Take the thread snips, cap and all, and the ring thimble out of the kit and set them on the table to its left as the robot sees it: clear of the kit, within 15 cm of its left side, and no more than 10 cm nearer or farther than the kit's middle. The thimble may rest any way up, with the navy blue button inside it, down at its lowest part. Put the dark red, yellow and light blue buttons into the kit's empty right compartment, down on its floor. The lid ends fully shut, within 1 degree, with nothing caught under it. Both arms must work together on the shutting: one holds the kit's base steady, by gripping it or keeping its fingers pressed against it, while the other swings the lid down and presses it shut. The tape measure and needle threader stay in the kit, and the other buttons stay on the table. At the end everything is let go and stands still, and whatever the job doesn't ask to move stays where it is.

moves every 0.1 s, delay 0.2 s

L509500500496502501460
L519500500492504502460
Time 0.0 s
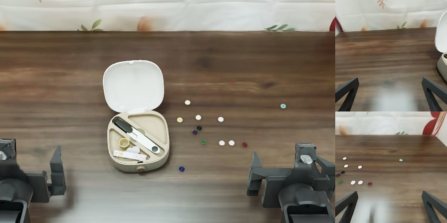C558 R551676338499539592600500501099e563671218 L437672340500534594600504499099e426671219

L532496501490508503460
L539488504489509504460
L527485505496506502472
L529486505496506501487
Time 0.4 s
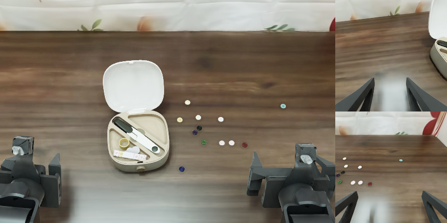C558 R551676338499539592600500501099e563671218 L444677338503550587599508491042e426671222

L533495499488508503500
L529490504494506501500
L530485507495506501500
L533494500489508503500
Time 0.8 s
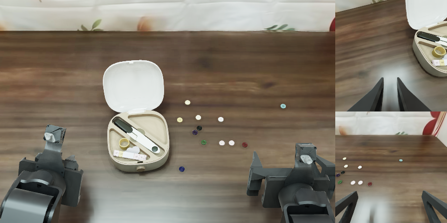C558 R551676338499539592600500501099e563671218 L454676338508562578598511481020e428671229

L529490505495506501500
L530492505494506501500
L533499500487507504500
L528496504492506502500
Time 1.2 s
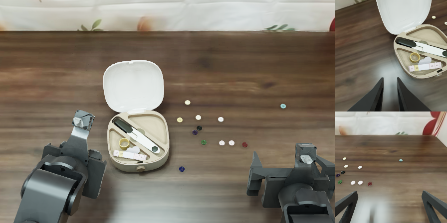C558 R551676338499539592600500501099e563671218 L464674338512571570595512472020e432671237

L531493506493506501500e509496528
L532501499487508503500e508494532
L527498503492507502500
L525496505492506502500
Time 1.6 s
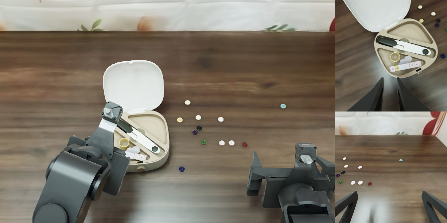C558 R551676338499539592600500501099e563671218 L475674337513582556592511463020e436670246

L534501499486508503500
L531498503491506501500e452464568
L517497507494509511500e432428600
L518503502487508509500
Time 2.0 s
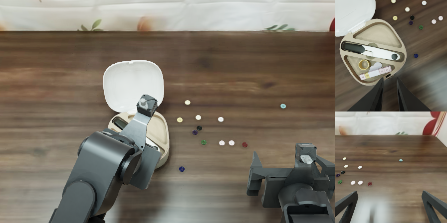C558 R551676338499539592600500501099e563671218 L489674336519589542589502454020e434665261

L515501505494508511500
L524498504493508506500
L529508496486507505500e520465538
L523502503492506506500e518465536
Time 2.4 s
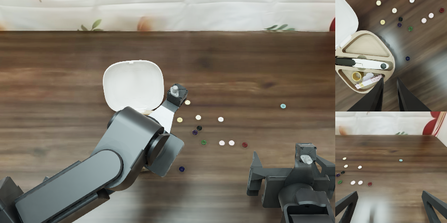C558 R551676338499539592600500501099e563671218 L495673337514595529583504445020e420643290

L514502510499503503500
L505517503498500501500
L504528496494500502500e507494506
L505524494495501502500e506490509
